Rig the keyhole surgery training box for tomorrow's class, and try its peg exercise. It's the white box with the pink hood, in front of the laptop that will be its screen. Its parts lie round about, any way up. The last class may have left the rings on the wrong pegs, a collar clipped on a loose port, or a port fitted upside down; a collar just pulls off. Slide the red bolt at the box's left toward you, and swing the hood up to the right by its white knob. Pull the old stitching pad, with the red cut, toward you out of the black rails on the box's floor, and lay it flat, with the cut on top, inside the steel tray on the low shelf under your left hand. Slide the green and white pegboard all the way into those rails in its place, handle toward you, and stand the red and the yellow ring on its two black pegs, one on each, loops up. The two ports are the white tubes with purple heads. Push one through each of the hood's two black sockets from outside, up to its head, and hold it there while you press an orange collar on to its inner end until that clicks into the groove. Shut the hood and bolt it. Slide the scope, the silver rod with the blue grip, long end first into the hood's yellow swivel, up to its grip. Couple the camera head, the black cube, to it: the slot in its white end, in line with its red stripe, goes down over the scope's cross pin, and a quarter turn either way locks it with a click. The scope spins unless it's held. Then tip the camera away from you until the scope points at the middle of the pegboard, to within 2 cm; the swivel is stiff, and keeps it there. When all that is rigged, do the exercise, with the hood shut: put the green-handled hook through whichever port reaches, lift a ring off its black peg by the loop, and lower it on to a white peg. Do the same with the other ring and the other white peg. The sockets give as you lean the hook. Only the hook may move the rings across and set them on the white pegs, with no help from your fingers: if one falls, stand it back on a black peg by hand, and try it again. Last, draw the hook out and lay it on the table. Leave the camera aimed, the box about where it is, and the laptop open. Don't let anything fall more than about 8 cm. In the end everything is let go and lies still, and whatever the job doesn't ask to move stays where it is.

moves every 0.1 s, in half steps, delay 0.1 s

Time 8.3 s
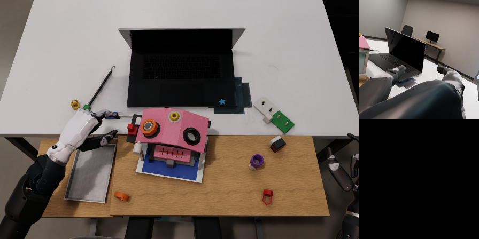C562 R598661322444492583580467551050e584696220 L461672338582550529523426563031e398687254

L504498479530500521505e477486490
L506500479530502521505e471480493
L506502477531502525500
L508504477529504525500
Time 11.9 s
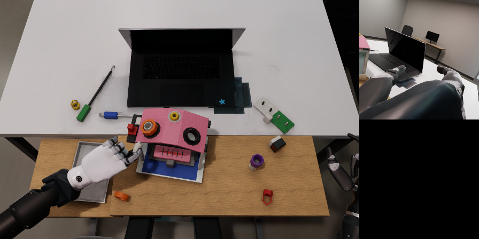C562 R598661322444492583580467551050e584696220 L475679324561550562570430488020e389675259

L502502500500500500486
L502500502500500500486
hold
L510454499497500494490
L518406498497500488490
L537376492500502482490
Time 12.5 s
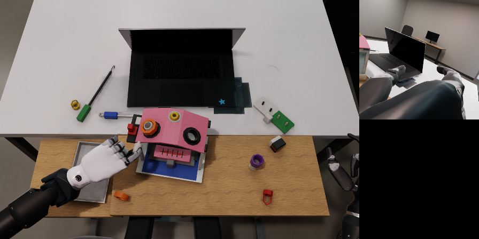C562 R598661322444492583580467551050e584696220 L476674324561552560569428492020e389674261

L553366489504502479490
L573382487504502481490
L585392485502502484490
L597410482500502484490
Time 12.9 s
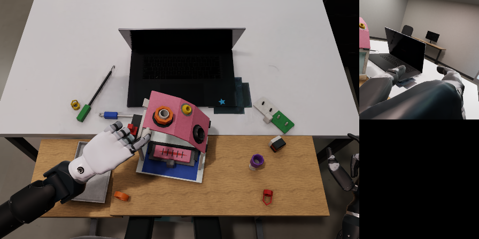C562 R598661322444492583580467551050e584696220 L487651322567543560559420491020e395673269

L603424482500502484490
L597446482500502484490
L585464485501502488490
L579474486499502490490
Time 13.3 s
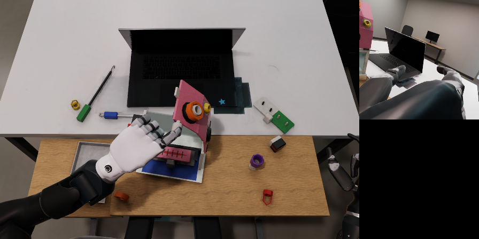C562 R598661322444492583580467551050e584696220 L503640319571537560551415491020e408677277

L551484491499502494490
L549490491499500492490e565528503
L551492491499500492490e572534497
L545496491497500492490
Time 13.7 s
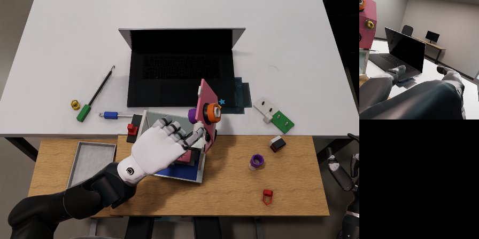C562 R598661322444492583580467551050e584696220 L515638317573533560547412491020e422681281

L537500492
L534502495498500496490
L534500495
L520500496e533518489
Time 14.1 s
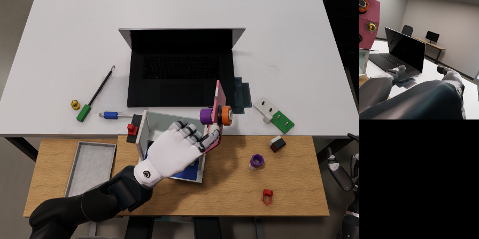C562 R598661322444492583580467551050e584696220 L521638316574532559545411492020e430684280

L516500496e529518487
L514500497500500496490
L516502496
L516502496
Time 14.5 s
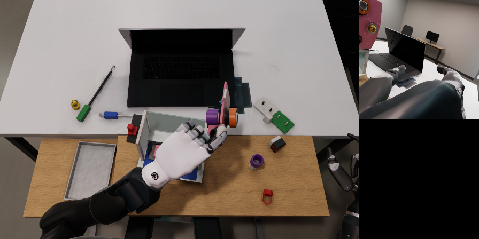C562 R598661322444492583580467551050e584696220 L525638315574532559544411492020e436686279

L516502496
L516502496
L512500497500500498490e521512490
L506500499e515510490
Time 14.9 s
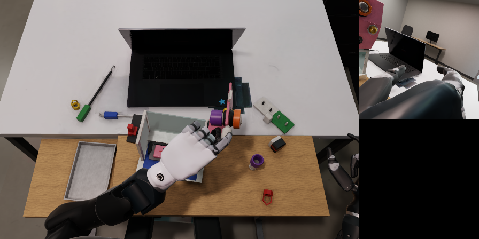C562 R598661322444492583580467551050e584696220 L527639315574531559544410493020e438687278

L504500498
hold
hold
L502500500500500498523
L502500500500500500523
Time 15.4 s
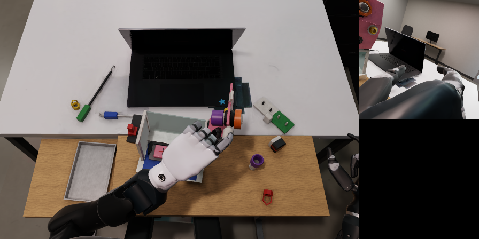C562 R598661322444492583580467551050e584696220 L527639315574531559543410493020e439688277

L502500500500500500515
hold
hold
hold
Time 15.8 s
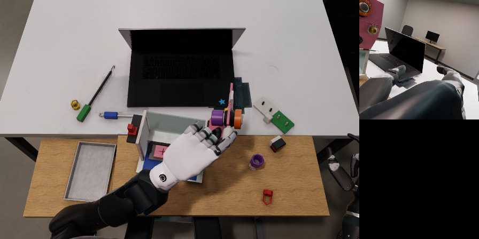C562 R598661322444492583580467551050e584696220 L528639315575531559543410493032e439688277

hold
L480492482
L462486466502502502500
L469506451507510511500
L483534447512516523500
L490560465509514531500
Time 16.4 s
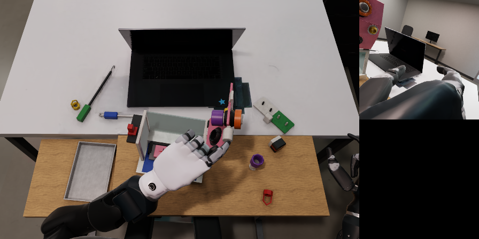C562 R598661322444492583580467551050e584696220 L523639307576532557548414485032e433688277

L490576483506510536500
L492556497500504524500
L488554503500502524505
L486566505501502528505
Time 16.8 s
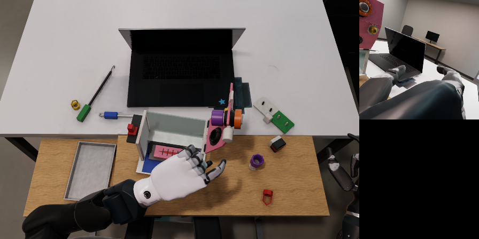C562 R598661322444492583580467551049e584696220 L522649304572543555561423480032e425686277

L487562507499502526500
L483560512499500526500
L481566510499502528500
L483562510499500526500
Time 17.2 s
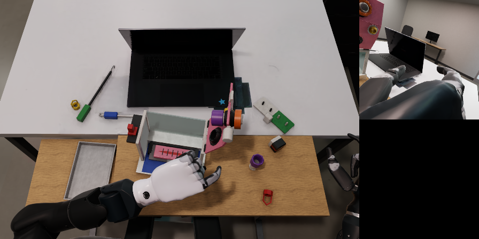C562 R598661322444492583580467551049e584696220 L519662305563556554574437478034e419683277

L479562512497500526500
L477566512497502528500
L475562515497500526500
L473564513497500526505
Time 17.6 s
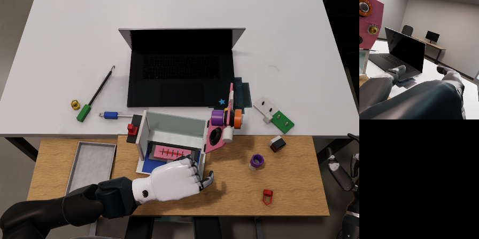C562 R598661322444492583580467551049e584696220 L516672307554566553583449478034e414680278

L471566511497500528505e472462517
L471564513497500528500e472458521
L465560516497500528500
L464562518497500528500
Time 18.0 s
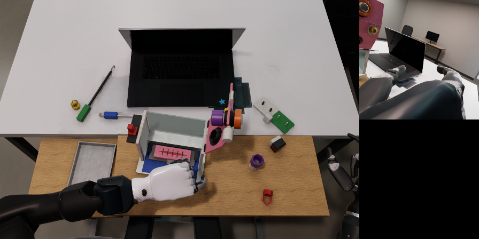C562 R598661322444492583580467551049e584696220 L511686309540576551592466478036e409674281

L463562516497500526500
L462560518497498526500e484462518
L462556520497496526500e486458522
L464548522498498524500
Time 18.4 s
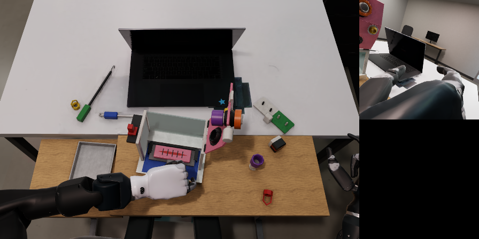C562 R598661322444492583580467551049e584696220 L505697311528583549596481479036e407670282

L474534517500498516500
L478528516499498512500
L479524514499496512500e498472516
L482520516499496510500e500468518
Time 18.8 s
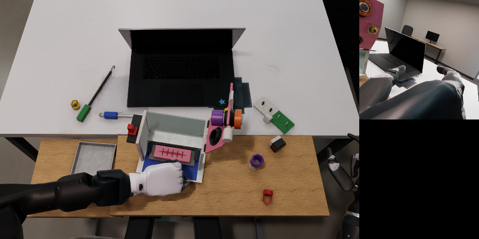C562 R598661322444492583580467551049e584696220 L500703314518585549598491480036e406666284

L485514516501498508500
L489510513501498506500
L491510509498498504500
L491510509498498504500
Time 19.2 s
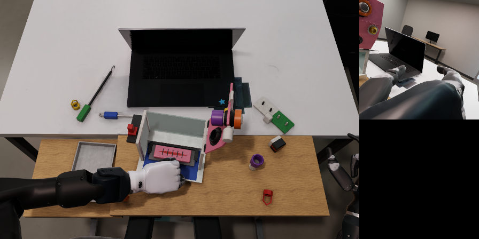C562 R598661322444492583580467551049e584696220 L498706317512586550598497482036e406662287

L489512509499498506500e501480512
L491510507e501476514
L493504507
L496500504
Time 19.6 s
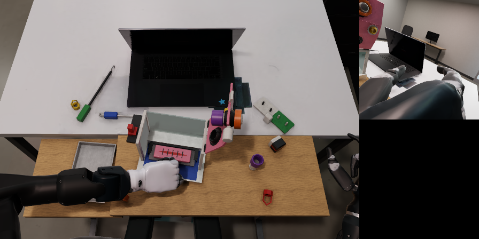C562 R598661322444492583580467551049e584696220 L496709318509586549598500482036e406660288

hold
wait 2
L501500514
L503498526
L503498534
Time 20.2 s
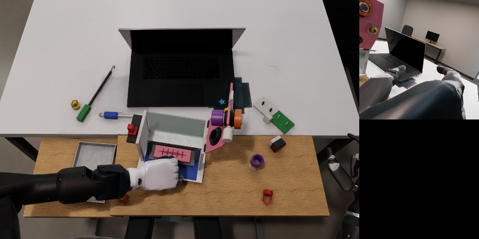C562 R598661322444492583580467551049e584696220 L496709320509586549599500483036e407659289

L507498531
L506498519500500500461
L503498508500500500461e507488509
L502498502500500500484e503488508
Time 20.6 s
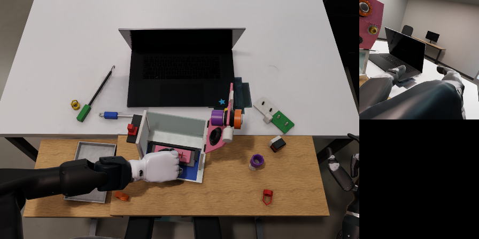C562 R598661322444492583580467551049e584696220 L496709324509587549599500483022e408658290

L502498502502500500484
L502498502502500500484
L498498480
L494498458
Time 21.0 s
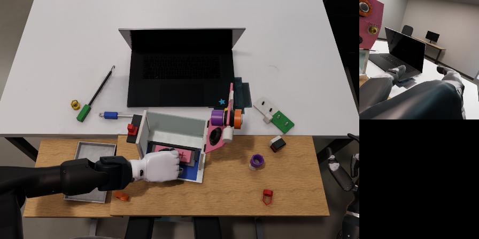C562 R598661322444492583580467551049e584696220 L496709324508587549599500483022e408657291

L493498446
L493500450
L494500464
L493476471
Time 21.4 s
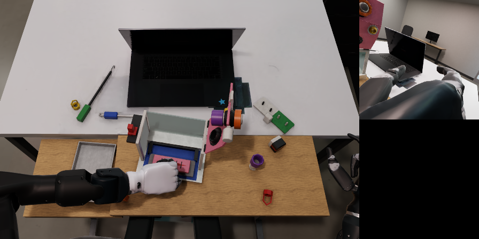C562 R598661322444492583580467551049e584696220 L495708316509587549598500483022e405658289

L493452471
L498458480
L502476496
L500494502
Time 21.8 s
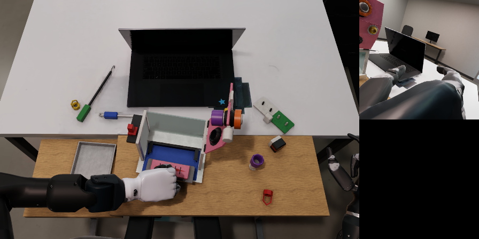C562 R598661322444492583580467551049e584696220 L495703311509586549598500481022e403656288

L498498504
L498498504
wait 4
L496476478510496495490
L492452457519492490490
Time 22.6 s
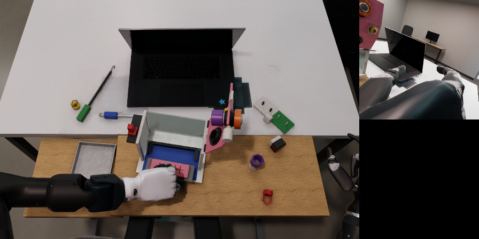C562 R598661322444492583580467551049e584696220 L494701312508585552599500485022e402657287

L491438453523490486490
L491440467524484483490
L489440487522480482490
L489442491518478480490
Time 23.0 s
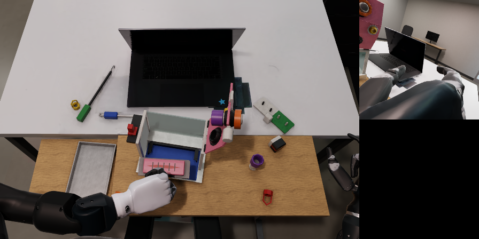C562 R598661322444492583580467551049e584696220 L491689307509574566600494494022e400660284

L484446502518476480490e499552466
L482450504516476478490e502560462
L475458511512472479490
L471462513510470481490
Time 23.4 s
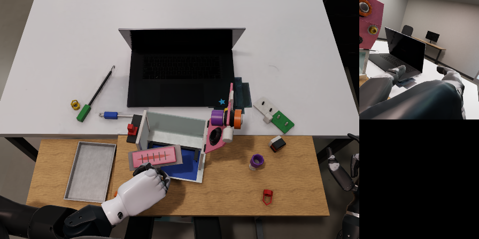C562 R598661322444492583580467551049e584696220 L486677309503563578597479513022e400668278

L468464519510468483490
L468466521508470481490e518558462
L464472524506468481490e522564456
L458478522506466481490
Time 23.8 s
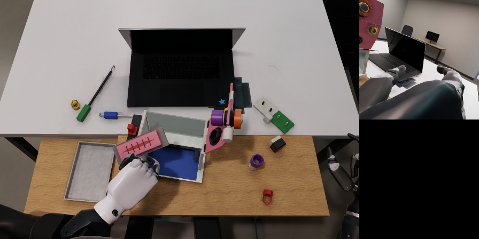C562 R598661322444492583580467551049e584696220 L479670315492558581588466533022e402676273

L456484523504466483490
L456486523502466484490
L454490525500466484490e538558458
L454496523500466484490e545564451
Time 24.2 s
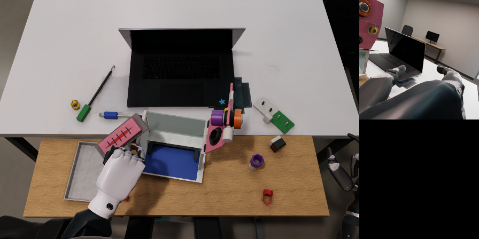C562 R598661322444492583580467551049e584696220 L471666319481557580576457549022e406683269

L448510521496462482490
L450518519492464485490
L454530519489466489490e550544463
L456538519487466489490e558548458
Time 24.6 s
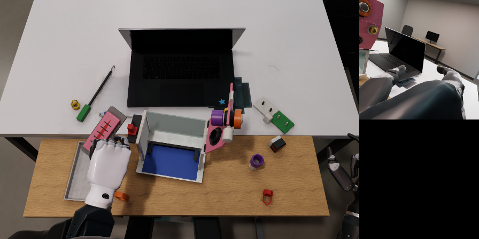C562 R598661322444492583580467551049e584696220 L461667324468561572557452567022e414692262

L459556514481466490490
L463562512477468492490
L467568507475472494490e557532468
L470568505474474497490e566534461
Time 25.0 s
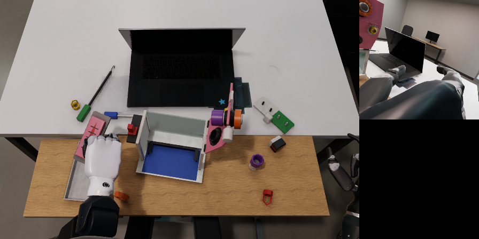C562 R598661322444492583580467551049e584696220 L453678327457572555538459583022e423698257

L482550500482482498490
L485550495482484498490
L481560496478482498490
L483552496482484500490e551516473
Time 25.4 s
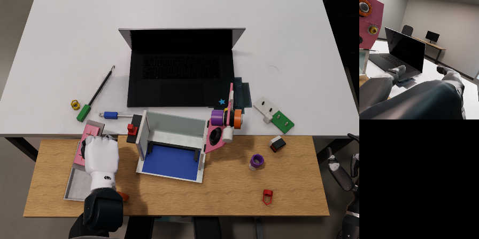C562 R598661322444492583580467551049e584696220 L448688328453579539525470592022e432702252

L485554491480486500490e551516471
L487558489478486498490
L487558491480486498490
L489546491484490500490e542508478
